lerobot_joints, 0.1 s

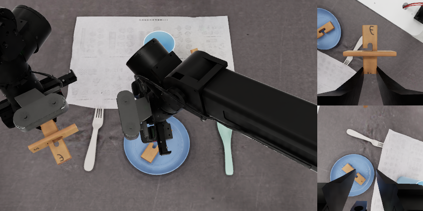R joints 47 102 80 -45 -8 -56, 272 14 106, 16 38 -91, 95 19 24, 45. L joints -21 94 84 -85 6 131, 251 196 146, -11 -8 -99, -50 87 -1, 27. Camera -7 -15 712, 45 -1 -89, -1 -100 1
{"right_j1.pos": 46.6, "right_j2.pos": 101.8, "right_j3.pos": 80.2, "right_j4.pos": -45.3, "right_j5.pos": -7.8, "right_j6.pos": -55.8, "right_grip.pos": 51, "left_j1.pos": -20.7, "left_j2.pos": 94.0, "left_j3.pos": 84.5, "left_j4.pos": -85.1, "left_j5.pos": 6.0, "left_j6.pos": 130.9, "left_grip.pos": 31}

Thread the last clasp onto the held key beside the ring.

{"right_j1.pos": 46.0, "right_j2.pos": 109.0, "right_j3.pos": 88.6, "right_j4.pos": -59.8, "right_j5.pos": -2.8, "right_j6.pos": -83.2, "right_grip.pos": 53, "left_j1.pos": -23.0, "left_j2.pos": 95.9, "left_j3.pos": 85.4, "left_j4.pos": -86.6, "left_j5.pos": 3.8, "left_j6.pos": 143.0, "left_grip.pos": 1}
